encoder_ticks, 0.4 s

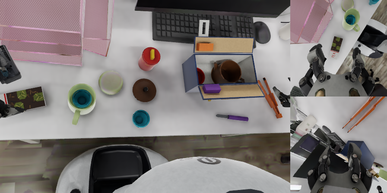R joints -131 -37 125 -109 103 28 -19, 355 -503 104, 69 2 -72, -56 64 -52, 54. L joints 25 14 -7 -118 29 -40 -18, 299 351 193, 29 -50 -82, -87 -50 0, 88. Camera 151 189 851, 20 -24 -95, -4 -97 24
553,1624,3469,813,3225,2371,1831,54,2333,2210,1969,705,2383,1594,1843,88

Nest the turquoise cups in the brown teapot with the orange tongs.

593,1633,3475,842,3444,2392,1637,50,2333,2210,1969,705,2383,1594,1843,88
